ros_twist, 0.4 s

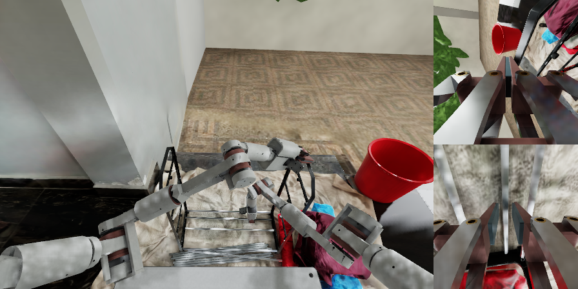R 591 -168 34, 13 -11 -99, 99 0 13, 19. L 532 -279 560, 35 -79 -51, -19 47 -86, 0. Base. Camera 113 1 1045, 71 0 -71, 0 -100 0

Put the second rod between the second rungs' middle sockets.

right_twist: {linear: {x: 0.004, y: -0.003, z: -0.015}, angular: {x: 0.00, y: 0.00, z: 0.00}}
right_gripper: {position: 0.018}
left_twist: {linear: {x: 0.000, y: 0.000, z: 0.000}, angular: {x: 0.00, y: 0.00, z: 0.00}}
left_gripper: {position: 0.000}
cmd_vel: {linear: {x: 0.000, y: 0.000}, angular: {z: 0.000}}
